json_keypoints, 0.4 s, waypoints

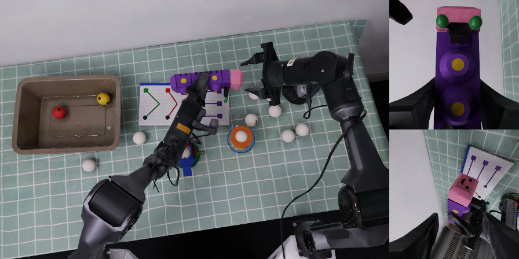R 412 -171 239, 32 55 -77, -90 -7 -42, 55. L 444 -65 166, 83 -55 4, 3 -3 -100, 49. Camera 123 6 1002, 22 -3 -97, -14 -99 0
{"right": {"points": [373.6, -236.0, 332.3, 446.3, -168.1, 255.4, 378.5, -173.0, 223.6]}, "left": {"points": [344.0, 1.0, 161.0, 444.9, -66.3, 131.3, 443.1, -64.1, 200.1]}}

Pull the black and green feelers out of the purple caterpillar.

{"right": {"points": [362.0, -178.8, 342.1, 416.0, -87.8, 274.0, 368.5, -125.3, 228.4]}, "left": {"points": [308.7, 45.6, 160.4, 410.8, -15.6, 127.5, 425.5, 9.5, 178.0]}}
